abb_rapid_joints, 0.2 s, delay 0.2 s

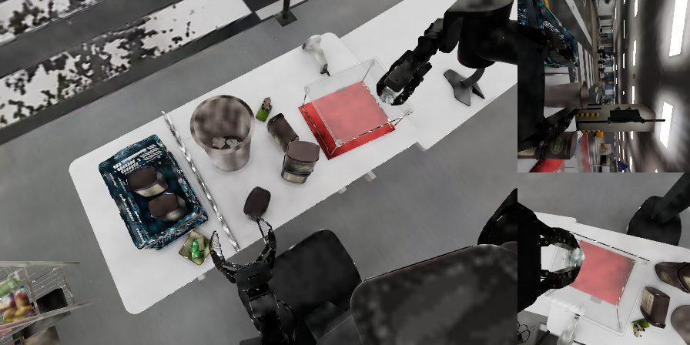R joints 57 -107 -29 -85 -9 -9 58, 403 -510 191, 0 2 -100, 97 23 0, 39. L joints 51 12 -15 -131 -9 -18 9, 317 106 293, 97 -23 5, -22 -97 -5, 97. Camera 208 104 956, 25 -16 -95, -54 -84 0
T_ROB_R: MoveAbsJ [56.6,-106.6,-29.0,-84.5,-9.3,-9.4,58.0], vmax, fine, tool0;
T_ROB_R: g_MoveTo 38.9;
T_ROB_L: MoveAbsJ [51.2,12.5,-15.4,-130.6,-9.4,-18.0,8.8], vmax, fine, tool0;
T_ROB_L: g_MoveTo 96.6;

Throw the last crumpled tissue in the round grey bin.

T_ROB_R: MoveAbsJ [57.5,-110.7,-31.6,-87.6,-16.1,-4.3,59.2], vmax, fine, tool0;
T_ROB_R: g_MoveTo 0.0;
